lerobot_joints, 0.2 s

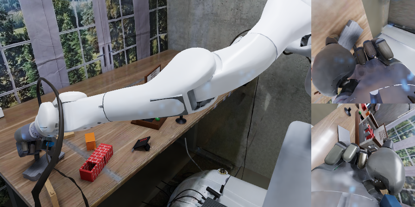R joints -74 -43 7 -119 77 -50 -1, 443 -143 119, 18 98 8, -16 -5 99, 68, tips -78 -121 231, -78 -203 231, -38 -144 129, -10 -143 128, 2 -156 117. L joints 28 58 25 -48 56 -32 -7, 568 598 21, -3 24 -97, 98 22 2, 53, tips -70 133 224, -70 198 225, -30 148 125, -9 148 127, 6 160 114. Camera -58 863 550, 51 -71 -48, -81 -58 0
{"right_j1.pos": -73.9, "right_j2.pos": -42.7, "right_j3.pos": 7.0, "right_j4.pos": -118.7, "right_j5.pos": 77.3, "right_j6.pos": -49.9, "right_j7.pos": -1.3, "right_grip.pos": 72, "right_thumb_x.pos": -78.2, "right_thumb_y.pos": -121.3, "right_thumb_z.pos": 230.7, "right_index_x.pos": -77.9, "right_index_y.pos": -203.4, "right_index_z.pos": 231.0, "right_middle_x.pos": -38.3, "right_middle_y.pos": -143.7, "right_middle_z.pos": 128.6, "right_ring_x.pos": -10.5, "right_ring_y.pos": -143.2, "right_ring_z.pos": 128.4, "right_little_x.pos": 1.7, "right_little_y.pos": -156.0, "right_little_z.pos": 117.0, "left_j1.pos": 28.5, "left_j2.pos": 58.2, "left_j3.pos": 24.9, "left_j4.pos": -48.1, "left_j5.pos": 55.5, "left_j6.pos": -31.5, "left_j7.pos": -7.3, "left_grip.pos": 56, "left_thumb_x.pos": -69.8, "left_thumb_y.pos": 132.8, "left_thumb_z.pos": 224.4, "left_index_x.pos": -69.9, "left_index_y.pos": 198.4, "left_index_z.pos": 224.7, "left_middle_x.pos": -30.3, "left_middle_y.pos": 148.4, "left_middle_z.pos": 124.5, "left_ring_x.pos": -9.0, "left_ring_y.pos": 148.2, "left_ring_z.pos": 127.0, "left_little_x.pos": 6.4, "left_little_y.pos": 159.9, "left_little_z.pos": 113.7}

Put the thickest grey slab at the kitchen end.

{"right_j1.pos": -73.9, "right_j2.pos": -42.7, "right_j3.pos": 7.0, "right_j4.pos": -118.7, "right_j5.pos": 77.3, "right_j6.pos": -49.9, "right_j7.pos": -1.3, "right_grip.pos": 74, "right_thumb_x.pos": -78.2, "right_thumb_y.pos": -121.3, "right_thumb_z.pos": 230.7, "right_index_x.pos": -77.7, "right_index_y.pos": -202.8, "right_index_z.pos": 231.1, "right_middle_x.pos": -38.3, "right_middle_y.pos": -143.7, "right_middle_z.pos": 128.6, "right_ring_x.pos": -10.5, "right_ring_y.pos": -143.2, "right_ring_z.pos": 128.4, "right_little_x.pos": 1.7, "right_little_y.pos": -156.0, "right_little_z.pos": 117.0, "left_j1.pos": 29.2, "left_j2.pos": 59.0, "left_j3.pos": 24.2, "left_j4.pos": -49.7, "left_j5.pos": 54.6, "left_j6.pos": -31.3, "left_j7.pos": -8.4, "left_grip.pos": 40, "left_thumb_x.pos": -69.8, "left_thumb_y.pos": 132.8, "left_thumb_z.pos": 224.3, "left_index_x.pos": -69.9, "left_index_y.pos": 198.4, "left_index_z.pos": 224.7, "left_middle_x.pos": -30.3, "left_middle_y.pos": 148.4, "left_middle_z.pos": 124.5, "left_ring_x.pos": -9.0, "left_ring_y.pos": 148.2, "left_ring_z.pos": 127.1, "left_little_x.pos": 6.4, "left_little_y.pos": 159.9, "left_little_z.pos": 113.7}
